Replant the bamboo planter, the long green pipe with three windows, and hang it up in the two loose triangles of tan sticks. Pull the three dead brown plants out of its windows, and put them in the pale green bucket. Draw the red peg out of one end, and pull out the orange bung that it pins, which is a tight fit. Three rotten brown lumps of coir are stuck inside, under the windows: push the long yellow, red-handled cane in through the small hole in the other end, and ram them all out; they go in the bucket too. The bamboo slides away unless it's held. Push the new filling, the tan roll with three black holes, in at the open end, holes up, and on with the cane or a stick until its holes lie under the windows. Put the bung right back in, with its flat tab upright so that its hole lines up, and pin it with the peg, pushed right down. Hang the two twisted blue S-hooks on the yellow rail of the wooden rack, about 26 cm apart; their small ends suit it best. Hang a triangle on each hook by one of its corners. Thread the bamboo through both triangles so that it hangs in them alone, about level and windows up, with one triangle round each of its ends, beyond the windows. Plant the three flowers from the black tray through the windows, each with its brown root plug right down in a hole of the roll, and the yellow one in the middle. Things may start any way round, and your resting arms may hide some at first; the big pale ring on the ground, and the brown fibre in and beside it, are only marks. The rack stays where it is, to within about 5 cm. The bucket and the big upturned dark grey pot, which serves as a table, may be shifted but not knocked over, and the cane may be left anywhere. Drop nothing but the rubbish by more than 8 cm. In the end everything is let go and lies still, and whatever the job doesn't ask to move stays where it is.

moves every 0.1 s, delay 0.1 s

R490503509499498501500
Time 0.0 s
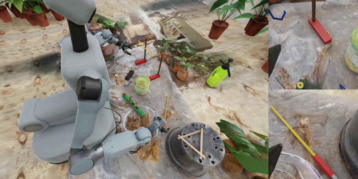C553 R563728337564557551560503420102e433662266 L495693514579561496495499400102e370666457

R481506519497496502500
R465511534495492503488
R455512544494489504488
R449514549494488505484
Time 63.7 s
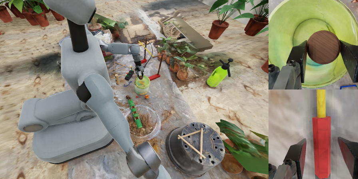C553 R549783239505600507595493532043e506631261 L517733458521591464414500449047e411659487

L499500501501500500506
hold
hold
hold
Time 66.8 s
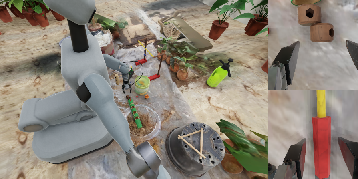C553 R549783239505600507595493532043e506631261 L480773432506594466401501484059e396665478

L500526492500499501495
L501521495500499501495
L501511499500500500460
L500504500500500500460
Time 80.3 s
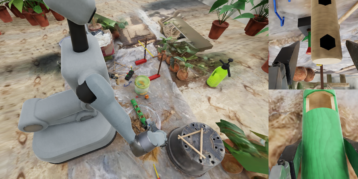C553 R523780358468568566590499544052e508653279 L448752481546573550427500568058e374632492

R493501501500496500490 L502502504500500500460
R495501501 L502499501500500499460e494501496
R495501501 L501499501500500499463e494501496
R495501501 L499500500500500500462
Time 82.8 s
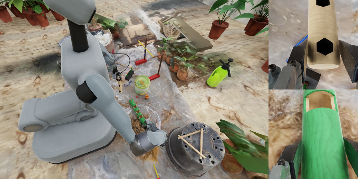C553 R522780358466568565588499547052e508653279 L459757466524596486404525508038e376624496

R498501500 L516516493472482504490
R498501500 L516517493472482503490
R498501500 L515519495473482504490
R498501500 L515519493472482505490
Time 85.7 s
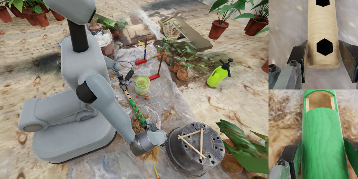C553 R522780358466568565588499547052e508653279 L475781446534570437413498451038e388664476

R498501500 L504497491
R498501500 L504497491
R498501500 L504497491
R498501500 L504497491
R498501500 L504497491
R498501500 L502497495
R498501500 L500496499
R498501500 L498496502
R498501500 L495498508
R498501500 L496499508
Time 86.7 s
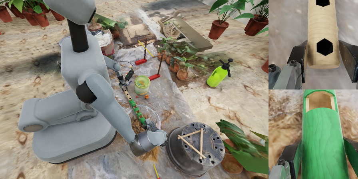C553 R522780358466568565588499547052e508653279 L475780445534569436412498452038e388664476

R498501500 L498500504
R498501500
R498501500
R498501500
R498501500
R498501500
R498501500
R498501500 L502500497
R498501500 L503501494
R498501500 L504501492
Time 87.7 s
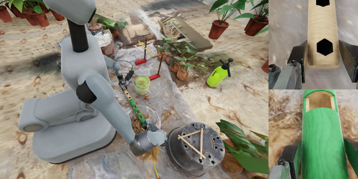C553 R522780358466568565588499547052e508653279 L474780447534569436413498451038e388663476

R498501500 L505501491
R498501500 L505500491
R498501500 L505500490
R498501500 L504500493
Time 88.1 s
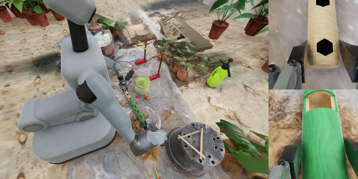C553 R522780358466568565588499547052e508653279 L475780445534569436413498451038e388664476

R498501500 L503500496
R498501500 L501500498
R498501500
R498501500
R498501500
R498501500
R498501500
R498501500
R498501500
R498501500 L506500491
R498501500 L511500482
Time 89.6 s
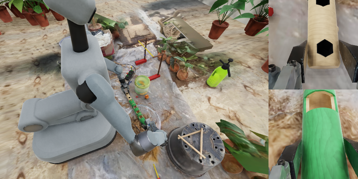C553 R522780358466568564588499547052e508653279 L481781434532571438412497452038e389667473

R498500501 L500500500500500500490
R498500502 L500500500
L504499493
L501498499
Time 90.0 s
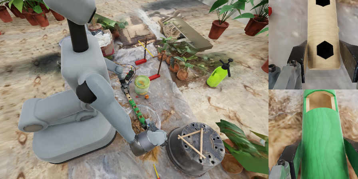C553 R521780358465568564588500548052e508653280 L480781434531572438412497452038e389667473

L502498500
L502498500
L501498500
L503497498
L504495497
L505495495
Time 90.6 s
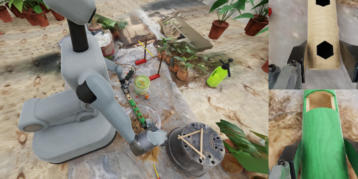C553 R521780358465568564588500548052e508653280 L481781434531572438412497452038e389667472

L505497494
L505498493
L506498493
L506498494
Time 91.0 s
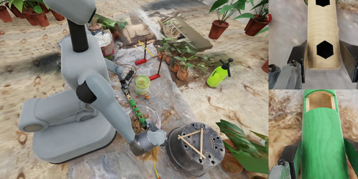C553 R521780358465568564588500548052e508653280 L482781432532572438412497452038e389667472

L506498494
L506498493
L506498493
L505498494
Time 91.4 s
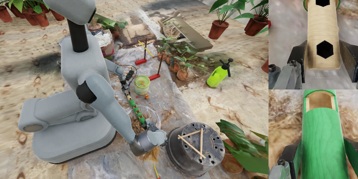C553 R521780358465568564588500548052e508653280 L483780429531572438412497452038e390668471

L505498494
L506499494
L506499493
L506498494
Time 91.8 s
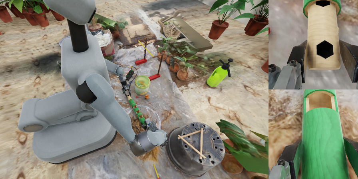C553 R521780358465568564588500548052e508653280 L484780427532572438412497452038e390669470

L505498494
L505498494
L506499494
L506499494
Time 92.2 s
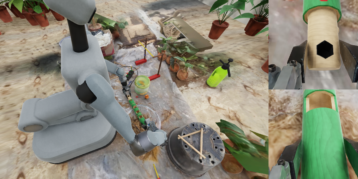C553 R521780358465568564588500548052e508653280 L486780424532572438412497452038e391670469

L506498494
L505498494
L506498494
L506499494
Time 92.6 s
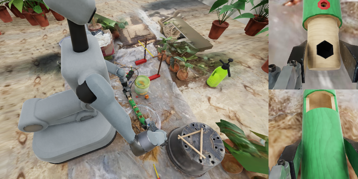C553 R521780358465568564588500548052e508653280 L487780422531572438412497452038e391671469

L505499495
L505498494
L505498495
L505498496
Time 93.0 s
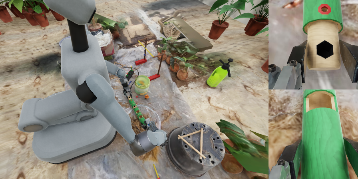C553 R521780358465568564588500548052e508653280 L488781421531572439412497452038e392671468

L504498498
L503498499
L503498499
L503498499
L503498499
L503498499
L503498499
L503498499
L503498499
L502498499
L502498499
L502499499
L501499499500500500522
L501499500500500500522
L500499500500500500520
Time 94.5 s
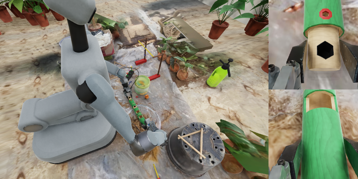C553 R521780358465568564588500548052e508653280 L489780420532572438412498452047e392672468

L496503503501500501506
L495503503
L495504503
L494504504
L494505504
L491493510
L488482516
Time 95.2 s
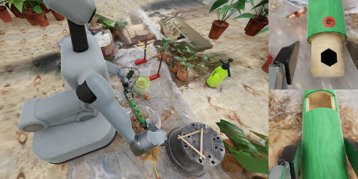C553 R521780358465568564588500548052e508653280 L490778419533571438412498452059e391671468

L482473527501498502500
L479468532501495503500
L469482547504484507500
L463495558505475510500
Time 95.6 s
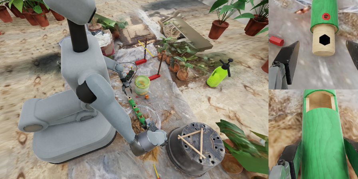C553 R521780358465568564588500548052e508653280 L485767430536572441417496444059e382662474

L454503561505472513500
L456502562505471513500
L457501561505471512494e462474488
L456501562505471512494e466479483
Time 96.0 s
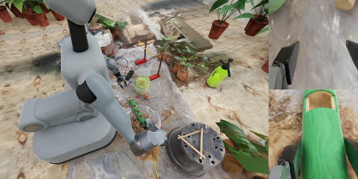C553 R521780358465568564588500548052e508653280 L471766455545581463449489415059e366650474

L458500562504470512492
L458500561505470512495
L459500561505470512495
L459500560504470512500
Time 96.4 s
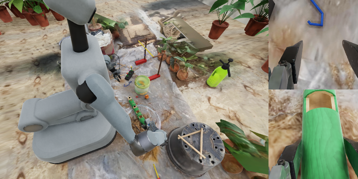C553 R521780358465568564588500548052e508653280 L456766480542590488493490401050e355645466

L461499561504471512495
L461499559504472511500
L471500546504479508500e500496505
L479500532503486506500e502483523
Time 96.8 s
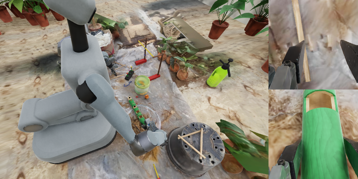C553 R521780358465568564588500548052e508653280 L443765501530595506531496405046e352648458

L485501515502495505500
L489503503
L493503499
L494503500
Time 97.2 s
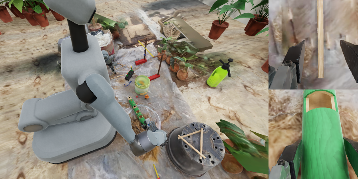C553 R521780358465568564588500548052e508653280 L439765509525596512543500410045e352644463

L494502500
L494502501
L494502501
L494502501
L494502501
L494502501
L496501500
L498500500
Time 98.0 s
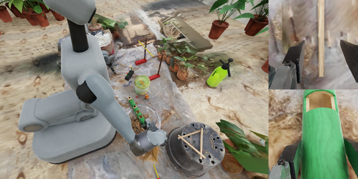C553 R521780358465568564588500548052e508653280 L438765509524596512543500410045e352644463

hold
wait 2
L500513500500500500492
L501525499500500500492
L501537497499499501486e516511512
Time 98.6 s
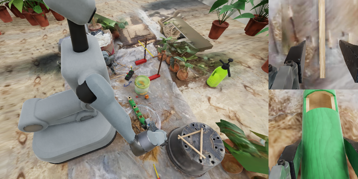C553 R521780358465568564588500548052e508653280 L438768509524596512543501410041e354645464

L502543497499499500490e520513514
L500536500500500501489
L499527501500500501494
L502513501500499500472
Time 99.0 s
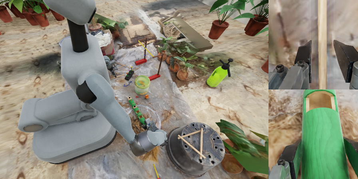C553 R521780358465568564588500548052e508653280 L439782508524596512543500410027e360650467

L500505500499499500475e504500505
L500501499500500500486e502497506
L499501500500500500490
L500501499500500500490
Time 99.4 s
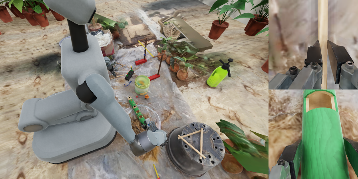C553 R521780358465568564588500548052e508653280 L439785509524596512544500410011e362651469

L500501499500500500490
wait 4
L500487499
L500473499
L508465483502513500490
L513465463503526501490e497454533
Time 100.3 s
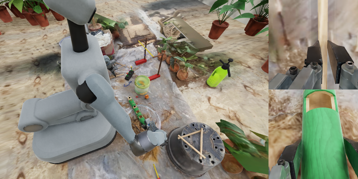C553 R521780358465568564588500548052e508653280 L439778507523597512541501409011e360646471

L517481442503536502490e510460539
L516496434504541502490
L519503435501541502490
L524501446499541502490
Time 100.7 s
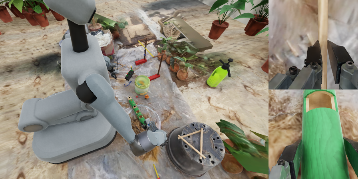C553 R521780358465568564588500548052e508653280 L445772487524597505490508401011e363634483

L531499461498541501490
L533499468497541500490
L534500476496539500490
L534501478496537501490
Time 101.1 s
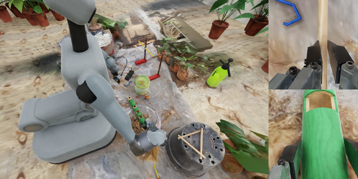C553 R521780358465568564588500548052e508653280 L456772469520597487434504425011e376637491

L532509478497526501490
L529516475498516500490
L518518478499508500490
L512516483
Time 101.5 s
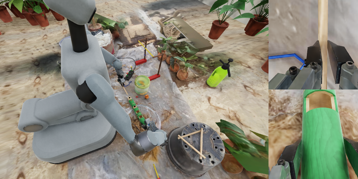C553 R521780358465568564588500548052e508653280 L467777459513597477412500452011e387647491

L505509492
L502503497
L501500502
hold
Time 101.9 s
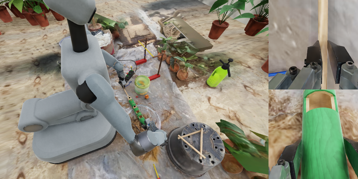C553 R521780358465568564588500548052e508653280 L469780456512597477412500453011e390651488

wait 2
L504500495
L507500489
L511499480
L511498477
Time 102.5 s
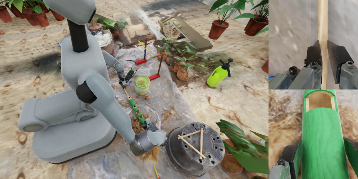C553 R521780358465568564588500548052e508653280 L470780455512597478412500453011e390652488

L514498475
L516498471
L518498468
L517498468
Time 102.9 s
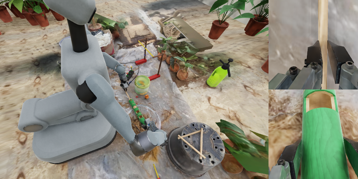C553 R521780358465568564588500548052e508653280 L475780446512597478412500453010e393658485

L518498468
L517498468e507519483
L516498470e506518483
L515497472
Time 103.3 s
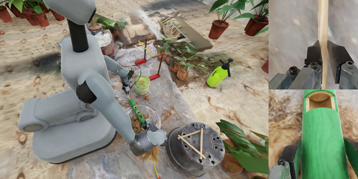C553 R521780358465568564588500548052e508653280 L480780435512597478412500453011e397664480

L513497478
L512498479
L511498482
L509498484e502511487
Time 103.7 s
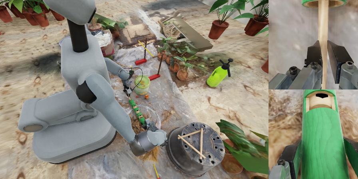C553 R521780358465568564588500548052e508653280 L485780427512597478412500453010e400668476

L506499490e499508489
L503499494
L502499498
L502499498
